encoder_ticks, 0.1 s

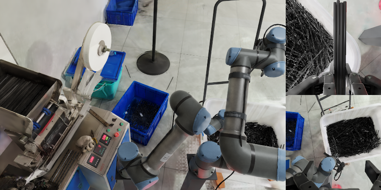R joints -102 -65 -87 -102 88 7, 301 -429 1202, 26 -9 -96, -34 -94 0, 88. L joints -145 -135 -100 -35 82 87, 220 -388 582, -11 -8 -99, -60 80 0, 21. Camera -537 137 2062, 63 0 -78, 0 -100 0
889,1305,1057,890,3051,2127,88,397,517,906,1654,2980,3040,21

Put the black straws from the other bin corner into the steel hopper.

889,1305,1057,890,3051,2127,88,402,527,898,1652,2980,3046,0
